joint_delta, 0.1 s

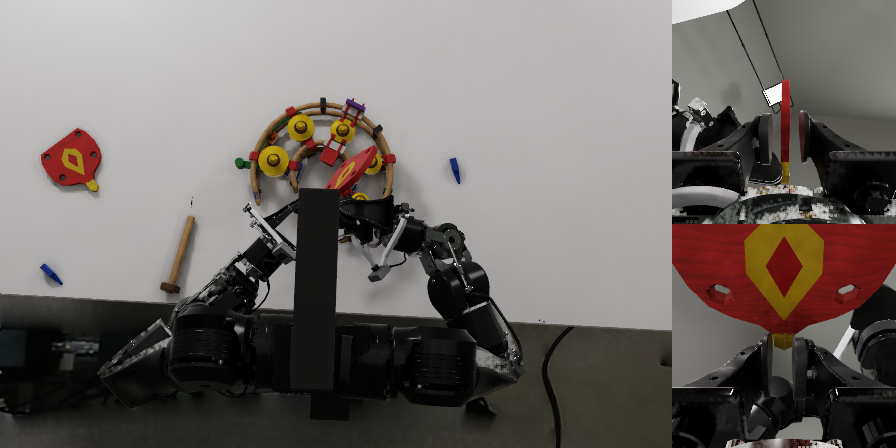R joints 1 23 -25 96 -39 -12 64, 223 3 296, 6 86 51, -16 51 -85, 16. L joints 12 -35 38 118 5 8 -9, 242 31 233, 78 -61 10, 55 76 35, 25. Camera 10 -17 1560, 15 1 -99, 7 -100 0

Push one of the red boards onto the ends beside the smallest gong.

R500500500500500500500484 L491507502498500496508499
